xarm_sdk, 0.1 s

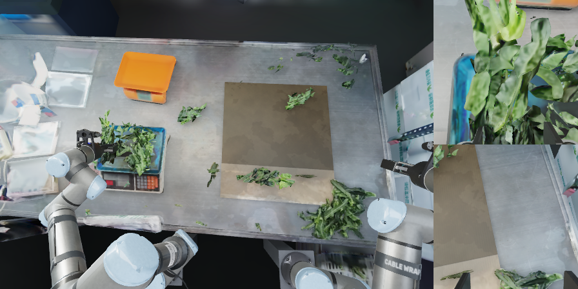R 420 -549 386, 36 -9 -93, -25 -97 0, 87. L 551 562 172, 47 -4 -88, -8 -100 0, 58. Camera 298 6 1137, 25 6 -97, 1 -100 -5
right.set_servo_cartesian([420.0, -548.5, 386.0, 179.9, -21.8, -14.6])
right.set_gripper_position(842)
left.set_servo_cartesian([550.8, 561.7, 172.2, 180.0, -28.0, -4.6])
left.set_gripper_position(561)

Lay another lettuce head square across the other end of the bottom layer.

right.set_gripper_position(849)
left.set_servo_cartesian([550.7, 561.7, 169.0, 180.0, -28.1, -4.6])
left.set_gripper_position(620)
